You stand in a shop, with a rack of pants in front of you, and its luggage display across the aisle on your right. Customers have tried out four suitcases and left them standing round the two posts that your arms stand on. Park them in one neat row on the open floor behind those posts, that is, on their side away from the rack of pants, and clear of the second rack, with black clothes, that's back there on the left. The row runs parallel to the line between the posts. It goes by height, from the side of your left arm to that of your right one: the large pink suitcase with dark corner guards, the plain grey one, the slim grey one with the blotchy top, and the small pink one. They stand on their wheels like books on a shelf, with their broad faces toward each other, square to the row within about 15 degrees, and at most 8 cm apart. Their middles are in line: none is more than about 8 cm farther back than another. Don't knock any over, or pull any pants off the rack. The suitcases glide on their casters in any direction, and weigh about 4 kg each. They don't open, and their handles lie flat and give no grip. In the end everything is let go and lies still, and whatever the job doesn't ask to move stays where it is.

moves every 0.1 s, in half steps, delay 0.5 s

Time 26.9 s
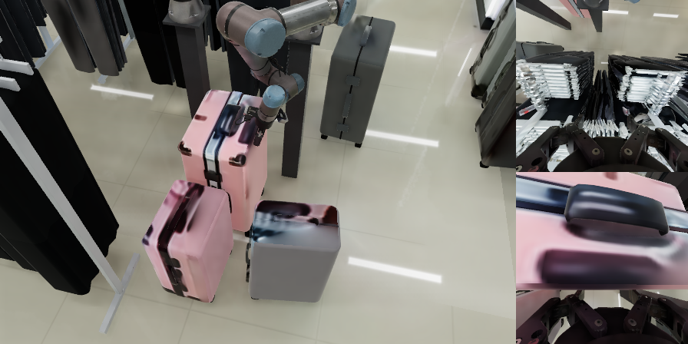C553 R496853561480596520523485596088 L427661754509587548402499519088

R285496552
R289496550
R291496551
R303496548
R314494545
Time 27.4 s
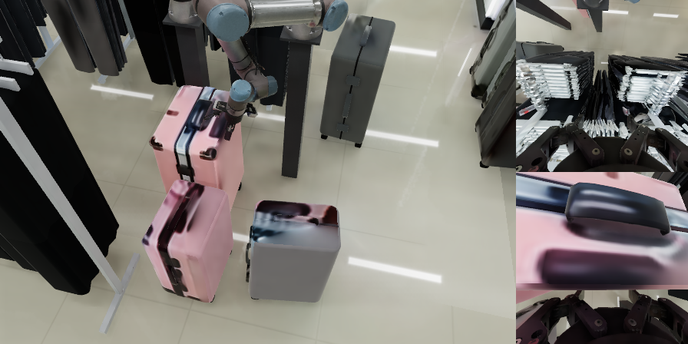C553 R465854569480596520522485596088 L427661754509587548402499519088

R332494541
R347494537
R366494531
R382494529500502500500
R403494523
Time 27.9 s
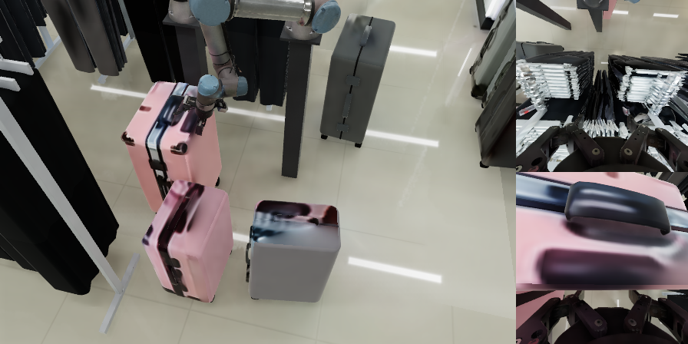C553 R434854577480596520521485597088 L427661754509587548402499519088

R419496519
R438496515
R454498511
R471498507
R483500504
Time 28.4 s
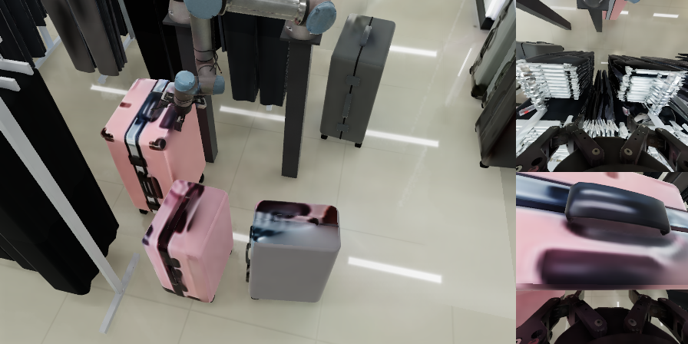C553 R412854582480596520521484597088 L427661754509587548402499519088

R492500503
R496500502
hold
hold
hold
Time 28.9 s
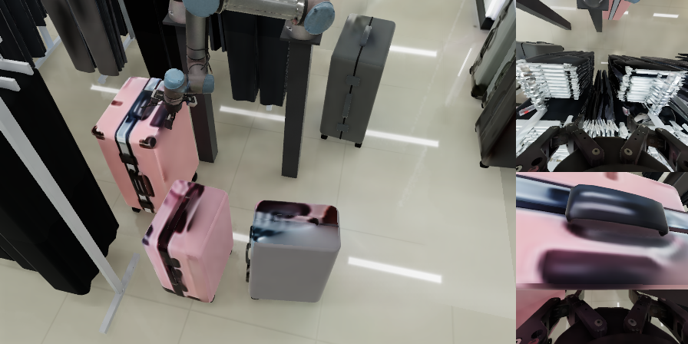C553 R403853584480596520522484596088 L427661754509587548402499519088

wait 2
R506488499
R512474497
R533436492
R550400486
R585368476500496502500
R614344469502492502500
R654354457502486502500
R687370449500482500500
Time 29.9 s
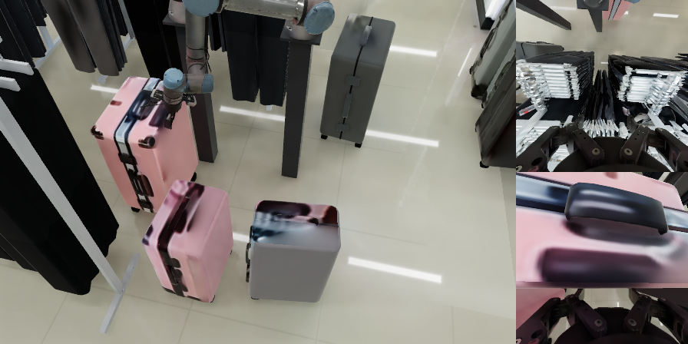C553 R403852585481596520522484596088 L427661754509587548402499519088

R712404442500480500500
R728432440500478500500
R739458437500476500500
R743474437500476502500
R745484435500476502500
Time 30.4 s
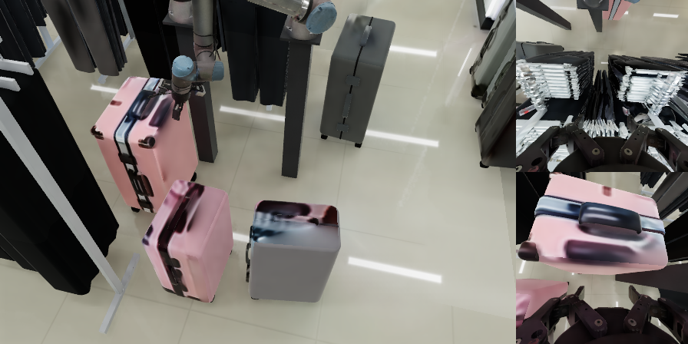C553 R417834581480596520519484597088 L427661754509587548402499519088

R747490436500476502500
R749494438500476500500
R751496438500476500500
R750498440500476500500
R750498440500476500500
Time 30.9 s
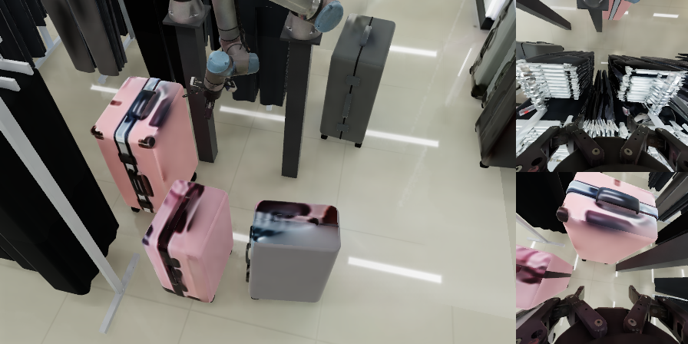C553 R451825571478596517507484598088 L427661754509587548402499519088

R750498440500476500500
R750498440500476500500
R750498444500476500500
R750498448500476500500
R752498462500476500500
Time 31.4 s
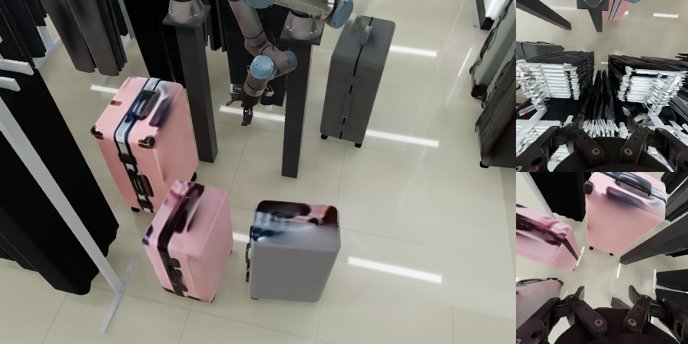C553 R488824561476596514495484599088 L427661754509587548402499519088

R755498475500476502500
R754498497500476502500
R756498517500476500500
R751496545500476500500
R746496564500476500500
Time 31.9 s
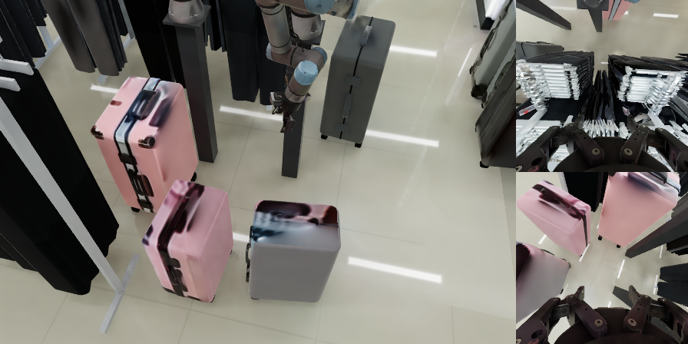C553 R526824552474596511483484597088 L427661754509587548402499519088

R737496592500476500500
R729496613500476500500
R716498637500476500500
R704498656498476500500
R683498676498476500500
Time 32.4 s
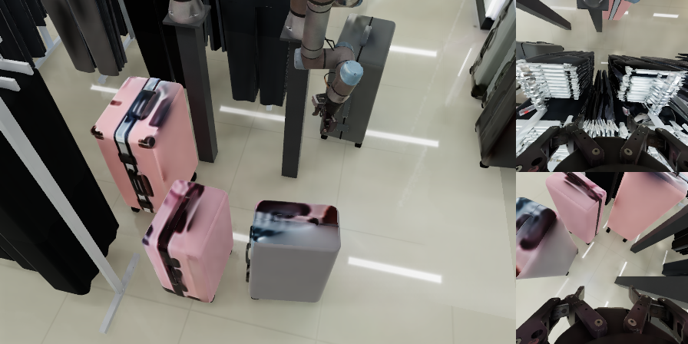C553 R564824551473596508471484594088 L427661754509587548402499519088

R667498692498476500500
R645498708500476500500
R628498720500476500500
R604498733500476500500
R585498741500476500500
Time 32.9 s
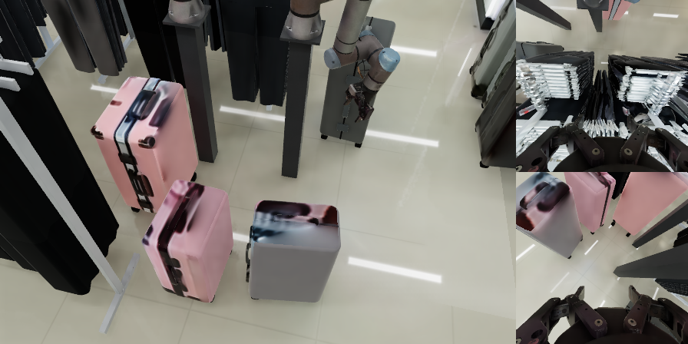C553 R598824568472596505459484590088 L427661754509587548402499519088

R570496748500476500500
R560496750500476500500
R556496752500476500500
R552496752500476500500
R551494754500476500500
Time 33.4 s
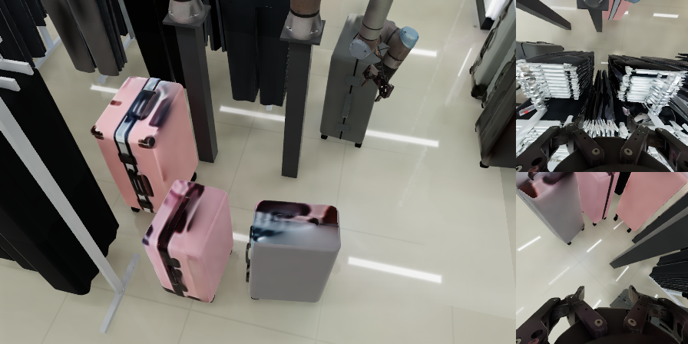C553 R620824599472596501448484584088 L427661754509587548402499519088

R549494753500476500500
R549492755500476500500
R549492755500476498500
R549490755500476498500
R549490755500476498500
